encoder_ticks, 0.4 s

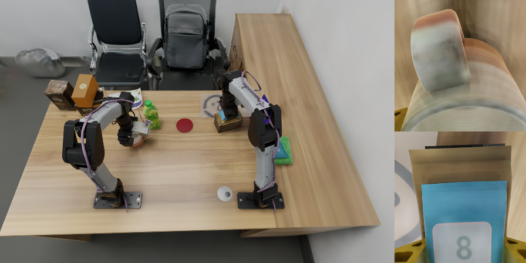R joints 21 122 111 -80 9 95, 388 -183 112, 4 -15 -99, -96 -29 1, 46. L joints -6 97 65 -59 0 86, 289 283 58, -1 0 -100, -100 2 1, 78. Camera -195 -10 945, 50 -2 -87, 0 -100 2
2291,3435,3310,1137,2147,3125,46,1984,3157,2792,1378,2046,3024,78

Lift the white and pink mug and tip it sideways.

2291,3434,3313,1138,2147,3121,76,1983,3149,2794,1368,2046,3023,68
